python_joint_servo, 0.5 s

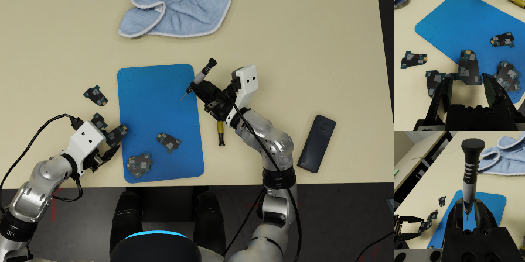R joints -46 -34 -2 -1 72 58 0, 385 -72 152, 69 65 -33, 48 -75 -46, 14. L joints -19 64 -2 -30 -49 56 -24, 277 130 60, 51 -55 -66, -73 -68 1, 43. Camera 154 -1 855, 18 -9 -98, -2 -100 9
right.servo_j([-0.809, -0.597, -0.037, -0.019, 1.261, 1.015, 0.003])
right.gripper.move(0.014)
left.servo_j([-0.325, 1.115, -0.029, -0.524, -0.863, 0.972, -0.412])
left.gripper.move(0.043)

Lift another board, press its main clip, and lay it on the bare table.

right.servo_j([-0.811, -0.600, -0.058, -0.026, 1.279, 1.001, 0.032])
right.gripper.move(0.000)
left.servo_j([0.245, 1.102, 0.300, -0.593, -0.768, 0.707, -0.492])
left.gripper.move(0.028)
